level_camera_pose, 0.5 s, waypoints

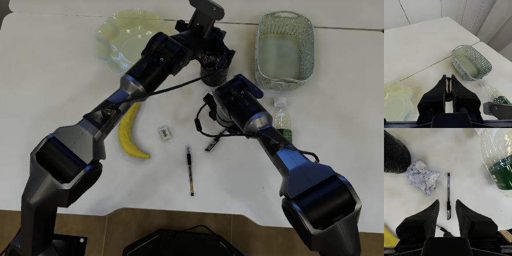R 92 799 257, 6 99 8, 73 1 -68, 33. L 63 656 427, 50 63 60, 80 -6 -60, 9. Camera 863, 0 96 29, 100 0 0
R523700314506599508573501432033 L516664357550563560580494440009

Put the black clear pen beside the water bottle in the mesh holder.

R528710319500600499573499431022 L516682359543574551587481455000
